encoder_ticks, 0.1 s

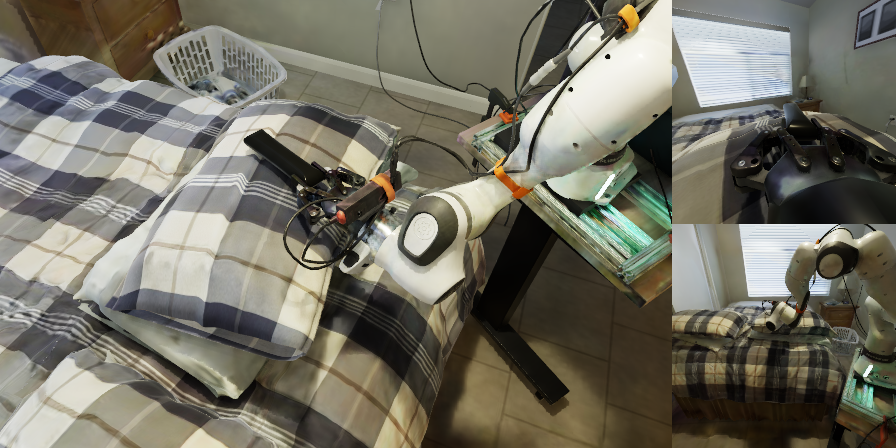R joints 42 42 -39 -115 -80 111 -26, 609 -194 309, 22 -97 3, -97 -23 -7, 49. Camera 908 390 1028, -32 -51 -80, -85 53 0
2526,2530,1602,735,1142,3315,1755,49

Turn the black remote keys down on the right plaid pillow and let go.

2532,2599,1601,762,1119,3277,1748,8
